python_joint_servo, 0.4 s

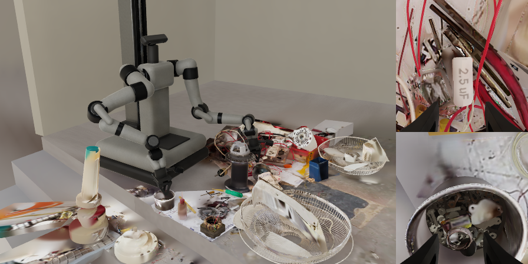R joints 21 80 -12 -135 7 49 -34, 279 -278 78, 7 13 -99, 88 -48 0, 36. L joints -6 -2 19 -85 4 76 6, 481 305 82, 24 9 -97, 35 -94 0, 38. Camera 1288 -1432 938, -54 77 -34, 82 58 0
right.servo_j([0.365, 1.394, -0.207, -2.355, 0.128, 0.854, -0.590])
right.gripper.move(0.036)
left.servo_j([-0.113, -0.037, 0.324, -1.481, 0.068, 1.324, 0.110])
left.gripper.move(0.038)

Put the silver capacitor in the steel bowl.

right.servo_j([0.245, 1.891, -0.118, -2.445, 0.609, 0.640, -0.482])
left.servo_j([-0.190, -0.075, 0.386, -1.211, -0.070, 1.122, 0.020])
